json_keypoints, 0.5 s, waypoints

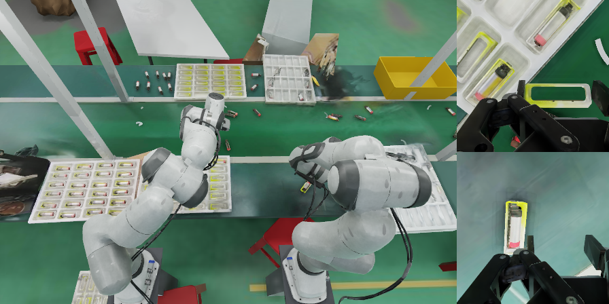R 392 -405 71, 9 13 -99, 58 80 15, 60. L 575 63 64, -14 15 -98, 76 65 -1, 75. Camera -164 -5 1203, 53 -3 -85, -2 -100 2
{"right": {"points": [381.5, -420.2, 189.3, 368.9, -437.1, 64.6, 414.7, -373.2, 76.8]}, "left": {"points": [592.1, 45.3, 181.0, 610.7, 94.0, 63.0, 538.9, 32.2, 64.2]}}

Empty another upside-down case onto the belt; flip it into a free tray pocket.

{"right": {"points": [362.9, -445.3, 182.0, 336.8, -474.6, 61.9, 388.6, -414.8, 62.1]}, "left": {"points": [556.1, 90.1, 166.3, 502.6, 131.8, 63.7, 489.3, 79.4, 63.6]}}
